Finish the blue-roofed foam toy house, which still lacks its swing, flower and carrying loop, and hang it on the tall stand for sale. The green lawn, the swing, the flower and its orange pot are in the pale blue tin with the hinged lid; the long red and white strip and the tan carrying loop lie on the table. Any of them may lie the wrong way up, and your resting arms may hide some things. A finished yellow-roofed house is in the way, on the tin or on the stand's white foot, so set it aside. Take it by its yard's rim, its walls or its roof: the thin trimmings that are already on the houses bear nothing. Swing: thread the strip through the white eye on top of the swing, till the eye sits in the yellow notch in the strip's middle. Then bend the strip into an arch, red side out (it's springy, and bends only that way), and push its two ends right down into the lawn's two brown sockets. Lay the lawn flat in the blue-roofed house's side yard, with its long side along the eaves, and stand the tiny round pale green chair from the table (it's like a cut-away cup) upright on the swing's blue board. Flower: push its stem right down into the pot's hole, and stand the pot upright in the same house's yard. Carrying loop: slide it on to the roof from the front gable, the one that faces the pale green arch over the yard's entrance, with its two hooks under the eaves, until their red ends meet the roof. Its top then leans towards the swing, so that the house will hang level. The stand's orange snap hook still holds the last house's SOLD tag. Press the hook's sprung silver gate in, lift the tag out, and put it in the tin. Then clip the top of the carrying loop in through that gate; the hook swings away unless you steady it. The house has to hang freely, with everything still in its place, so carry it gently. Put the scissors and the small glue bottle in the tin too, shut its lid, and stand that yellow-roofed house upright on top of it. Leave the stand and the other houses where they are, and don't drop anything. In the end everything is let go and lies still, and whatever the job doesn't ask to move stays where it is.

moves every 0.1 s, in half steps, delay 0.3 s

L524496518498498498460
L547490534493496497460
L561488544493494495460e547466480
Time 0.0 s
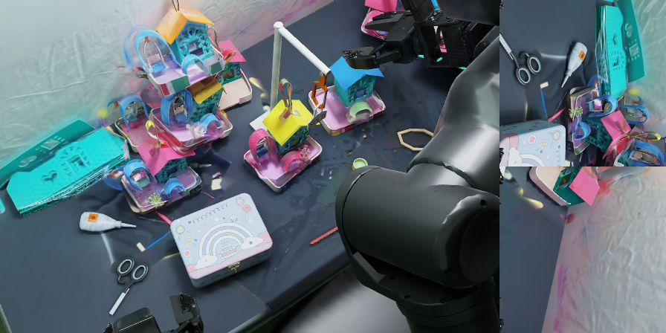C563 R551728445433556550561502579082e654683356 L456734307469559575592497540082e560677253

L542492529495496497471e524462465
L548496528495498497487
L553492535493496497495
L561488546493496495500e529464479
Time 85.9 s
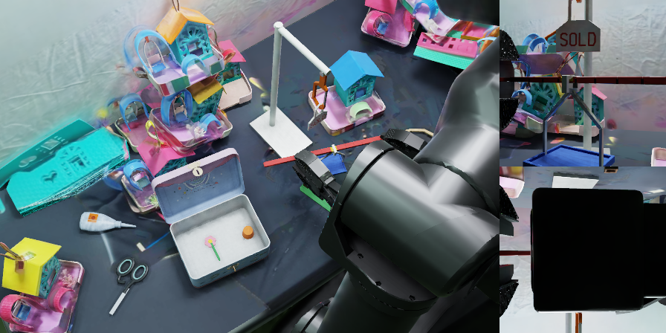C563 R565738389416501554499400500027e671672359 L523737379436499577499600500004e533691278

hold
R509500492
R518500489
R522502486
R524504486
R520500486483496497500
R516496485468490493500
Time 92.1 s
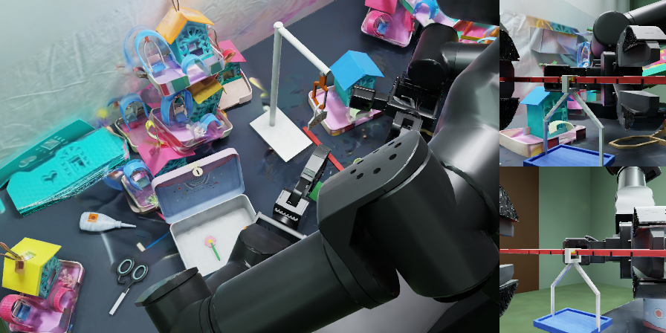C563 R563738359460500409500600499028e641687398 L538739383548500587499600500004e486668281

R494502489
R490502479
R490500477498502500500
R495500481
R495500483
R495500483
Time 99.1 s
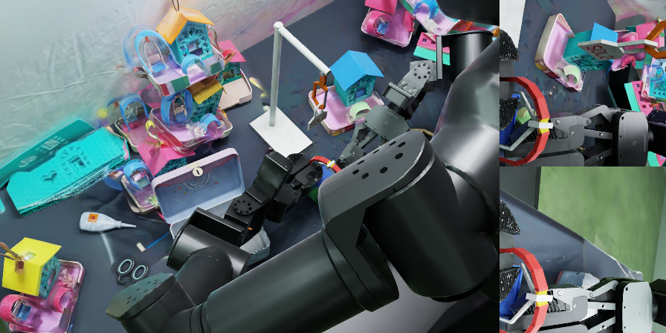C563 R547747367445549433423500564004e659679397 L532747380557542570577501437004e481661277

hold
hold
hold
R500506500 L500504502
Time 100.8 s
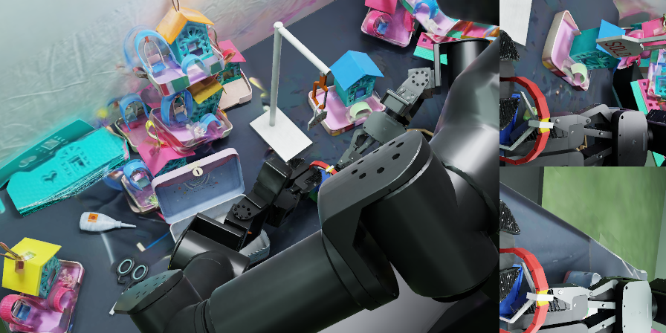C563 R547752367444549433424500564004e658680396 L532752380558541570577501436004e483664279

R500508498 L498508500
R500508498 L498506500
R500508500 L498506500
R500500500 L500500500
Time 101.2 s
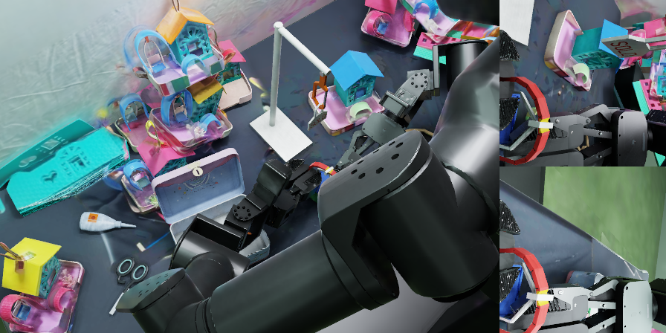C563 R547753367444549433424500565004e657681396 L532753380558541570577501436004e483665280

hold
hold
hold
hold
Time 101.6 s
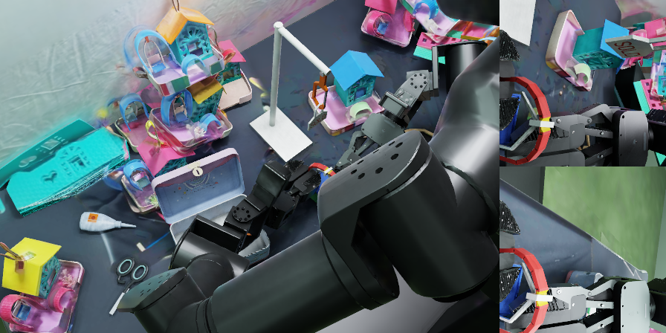C563 R546753367444549433423500564004e657681396 L532754380558541570577501436004e484666280

R500502500 L498502500
R500504500 L498504500
R500506500 L498506500
R500508500 L498506500
R500508500 L498506500
R500506500 L498506500
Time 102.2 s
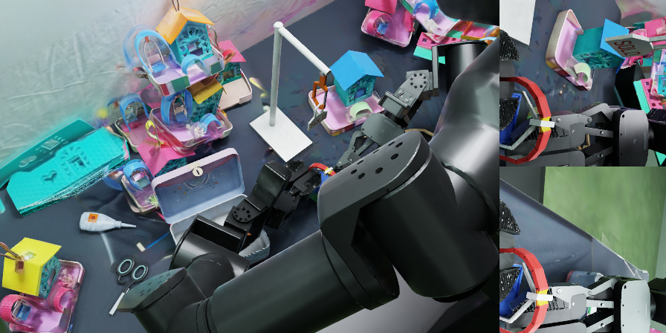C563 R546754367444549433423500564004e657681396 L532754380558541570577501436004e484666280

R502506500 L498506500
R502506500 L498506500
R500506500 L498506500
R500506500 L498506500
R502506500 L498506500
R502506500 L498506500
R502504500500500500497 L498504500
R502502500 L498500500
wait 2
R500502500500500500514 L498500500500500500514
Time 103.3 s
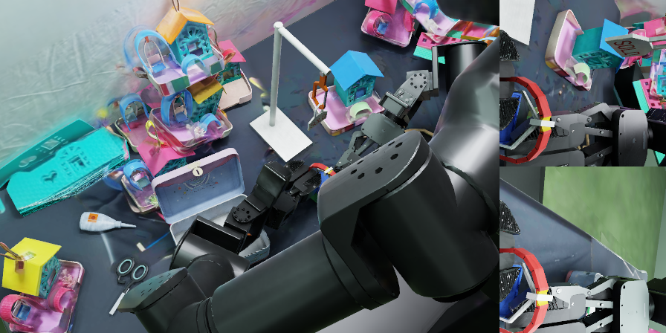C563 R546754367444549433423500564004e656681396 L532754380558541570577501436004e484666280

R500502500500500500512 L498500500502500500512
R502502498500500500510 L498500502502500500509
L502498502
R499498496 L505496503
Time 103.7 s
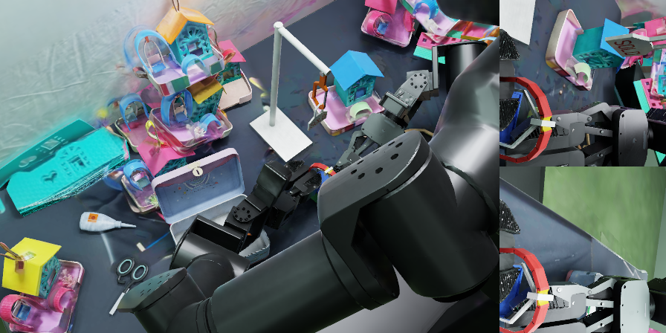C563 R546754367444549433423500564008e656681396 L532754380558541570577501436008e484666280

R499498496 L505498503
R499498496 L505498503
R499498496 L505496503
R505492505 L497490494
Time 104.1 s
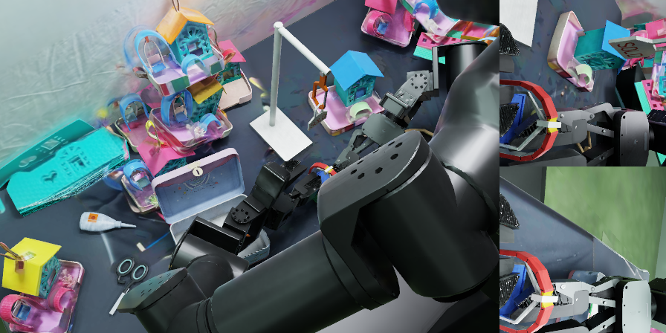C563 R547754367444549434424500564014e657681396 L531754380558541570577501436014e484666280

R512486512 L491486485
R513478518502508498500 L484480478
R511474516503518495500 L482474477
R512470512505526495500 L479468475
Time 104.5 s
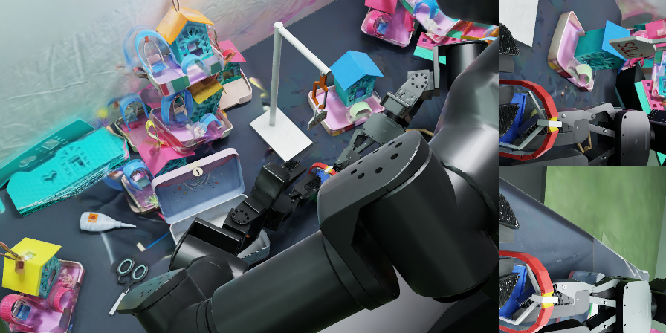C563 R547754368444549433423500564014e658680396 L531754379558541570577501436014e484665279

R512466512505530493500 L479466471
R512472508505524493500 L489476484
R507478503504514497500 L497490496
R505486503502510498500 L507494503
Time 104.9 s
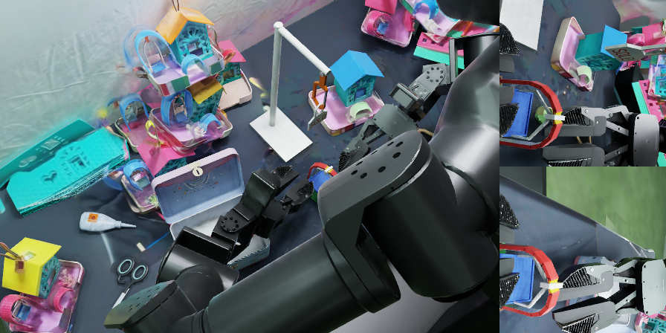C563 R550749372437554444434500575014e665675395 L526749373558541570577501436014e482661275

R503488504502510498500 L504494501
R503488504502510498500 L504496501
R503488504502508498500 L504496501
R503492504502506498500 L504496501
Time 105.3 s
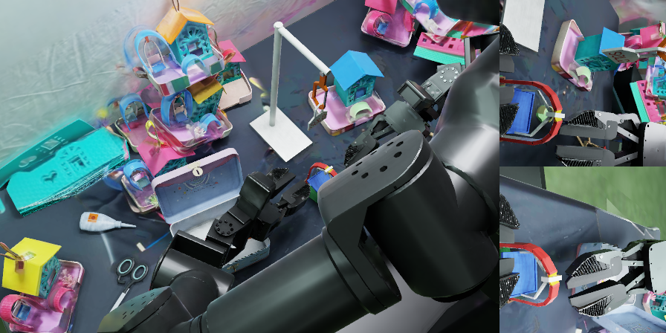C563 R551746373433557453442500582015e671671392 L525748372558541571577502436014e481659273

R500494502 L504496501
L504496501
L504496501
L502498502
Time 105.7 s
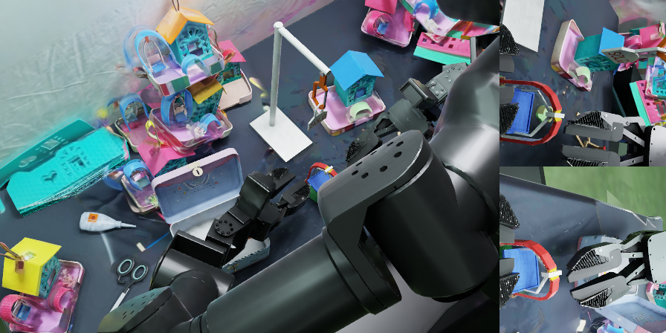C563 R552744374431559457447500585015e673670390 L525748372558541571577502436014e481659273

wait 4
R501476482490504500528 L496496489493504507522
R502452463480506500528 L492492475486508515522
R500440455478506500522 L487486472487510519517
R499440458477508498509 L487486472487510519507
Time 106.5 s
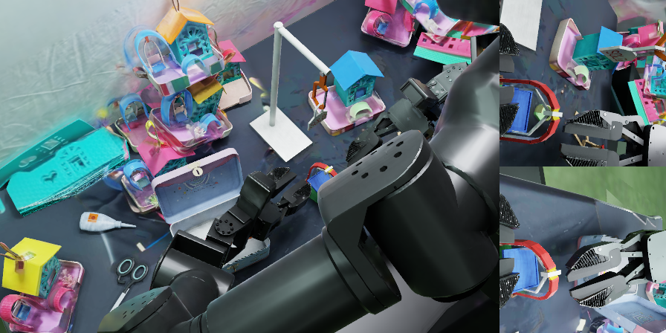C563 R552743373431558457447501585017e674669390 L525747371558542570576501435016e481658272

R500438455477508498500 L487488470487510519500
R499442460480506500500 L487488472487508519500
R500450464477506498500 L484486468485510521500
R502454467473508499500 L483484462482514525500
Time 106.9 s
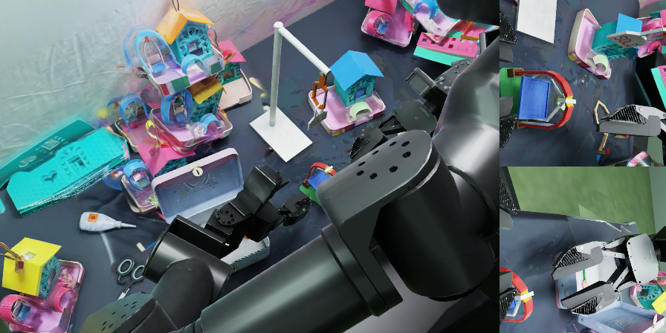C563 R552733365430552452452515586041e676667386 L523746365557555561571504430035e478650268

R504466475469510497500 L476488466481514528500
R507480481465512496500 L472492470481514528500
R507496493463512496500 L467498475481514528500
R510508500462514494500 L462502482482514527500
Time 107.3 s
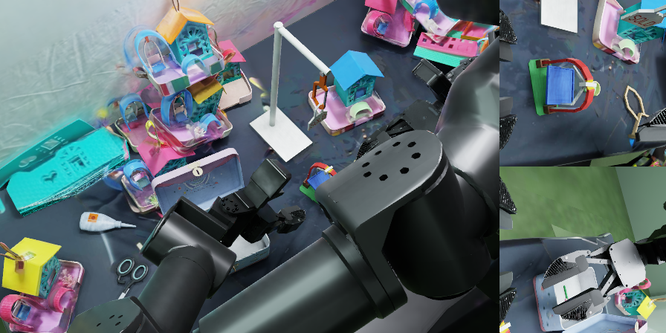C563 R553722357428542446457534584041e679666380 L519744357550573546564505423035e476642263

R509514506464514494500 L457508489482514527500
R511514504467512496500 L456514493480514526500
R509516506467512496500 L457518497480514526500e492522534
R509516506467512496500 L455518498481514528500e494524538
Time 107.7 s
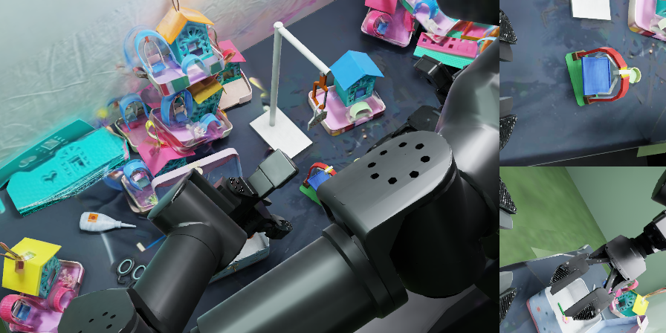C563 R554721356424531443465554576041e679666375 L512745352539586532556505417035e475639264

R509516506467510496500 L455518498481514528500
R507514507469510495500 L457518499482514525500
R503510508481508497500 L472512501491508516500
R505510505479508498500 L490504502497502505500
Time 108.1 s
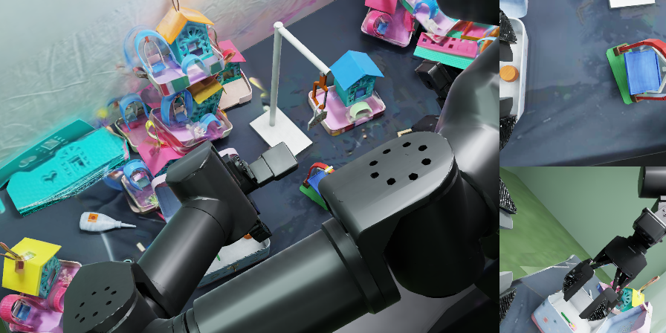C563 R556723356420519442472572563041e677667370 L503749350524596515546502411035e473643271

R505508503471510497500
R507516505467510496500
R507514507467512496500
R507516507467512496500
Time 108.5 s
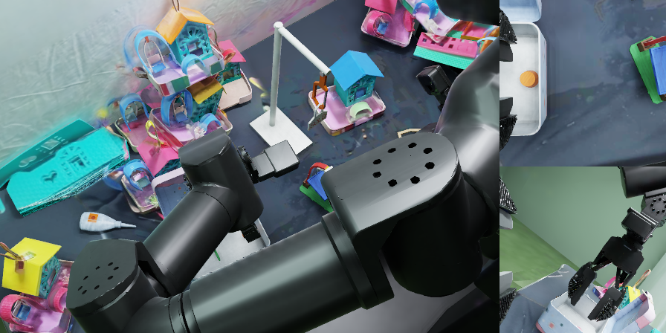C563 R557725357417510444477583550041e675669368 L499751350516598508542500409035e472644277

R509514505467512496500
R507514507467510496500
R507514507467510496500
R505514507471510497500
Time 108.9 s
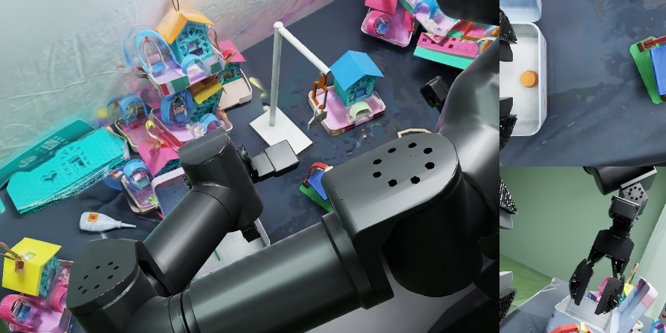C563 R559727357414500450482594530041e673671365 L498751350516598507542500409035e472644277

R505512505473510497500
R503508504477508498500
R505508503479508498500
R505508505477508498500
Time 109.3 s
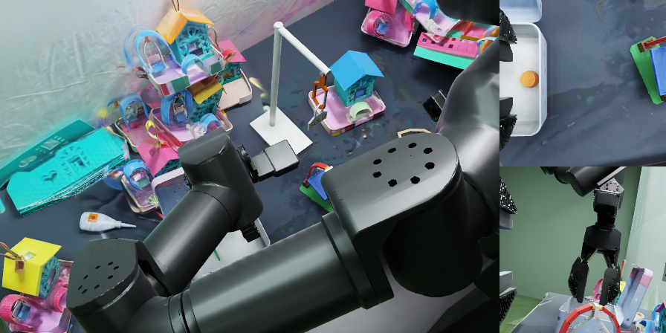C563 R561729358410491458486599507041e670673363 L498751350516598508542500409035e472644277

R505508505477508498500e495506509
R501506504487504498500e500504512
R500506498
hold
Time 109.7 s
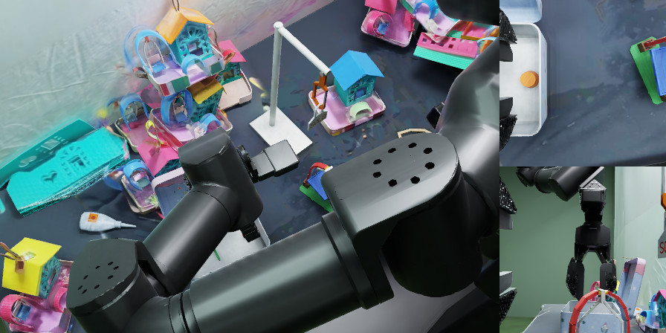C563 R562730359408486464488599494041e669674362 L498751350516598508542500409035e472644277

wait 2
L500518500
L502536502
L507544503
L507542503
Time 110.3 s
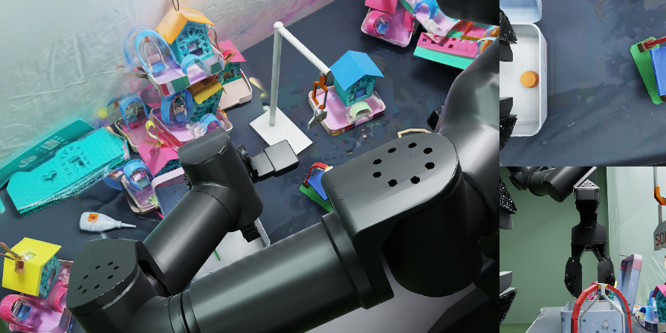C563 R562731359407486465488599491041e669674363 L498751350516598507542500409035e472645277

L505540503
L505536503
L502526502
L502522502
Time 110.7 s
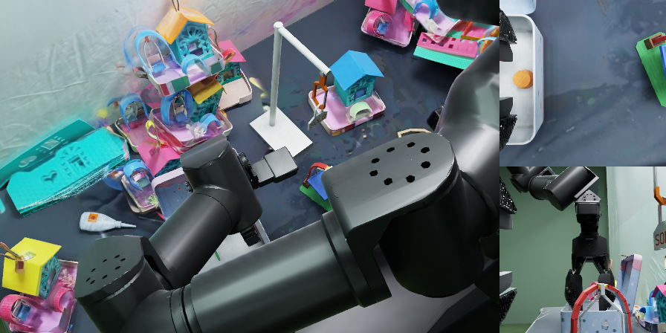C563 R562731359407486465488599491041e669674363 L499759351516598507542499409035e473648280

L503520504
L505518503
L503516504
L500512502
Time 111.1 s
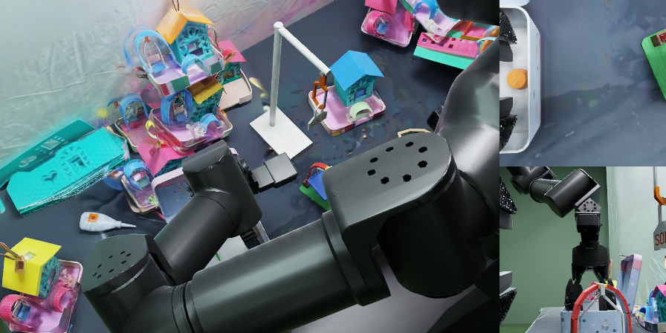C563 R562731359407486465488599491041e669674363 L499764351516598507542499409035e473650281

L502510502
L502512502
L503514504
L501514504
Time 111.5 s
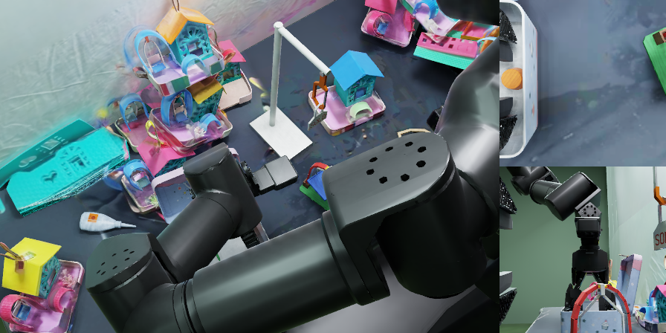C563 R562731359407486465488599491041e669674363 L499766351516598506542499409035e474652282

L501508504
L502504502
L502502502502500502494
L502502502502500502494
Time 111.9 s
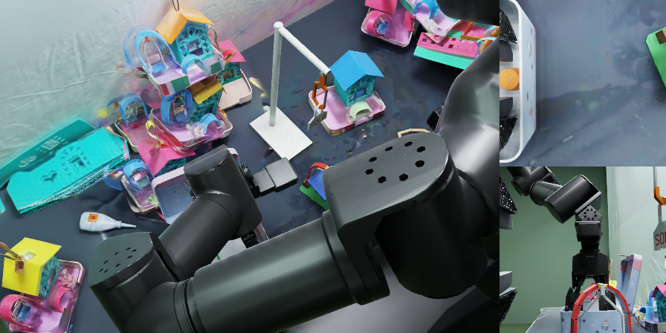C563 R562731359407486465488599491041e669674363 L499768351516598506542499409035e474652283

L503502504502500502488
L501502504502500502488
L503502504502500502488
L502502502502500500488
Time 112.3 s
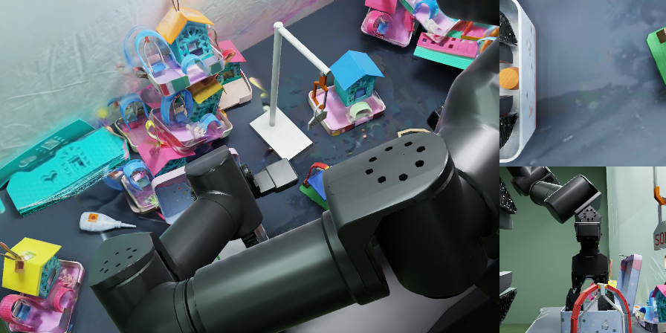C563 R562731359407486465488599491041e669674363 L499768351516599506542499409030e474653283

L503502504502502500488
L500502502502500500494
L500502502502500502494e505506493
L500502502502500502494
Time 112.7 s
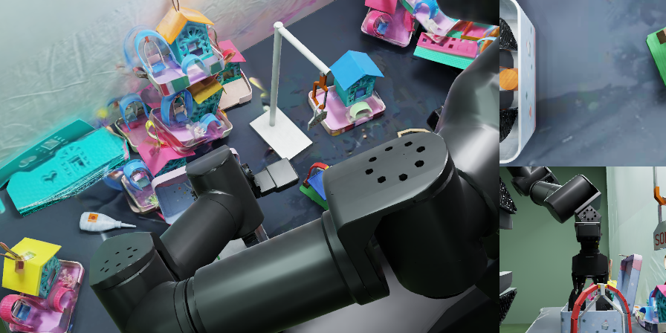C563 R562731359407486465488599491041e669674363 L500768351516599507542499409022e474653283

L502502498500500500504
L501502496
L501502496
L501502496
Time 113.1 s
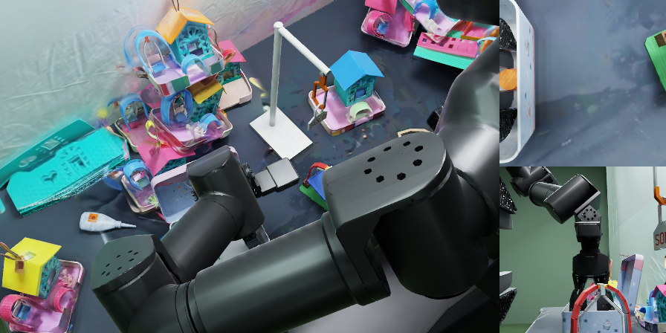C563 R562731359407486465488599491041e669674363 L499768352515599508542501409022e475653283

L501502496
L501502496
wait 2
L499480496
L499460496
L494436503
L493424505
L495426507506500499500
L501432508508498497500
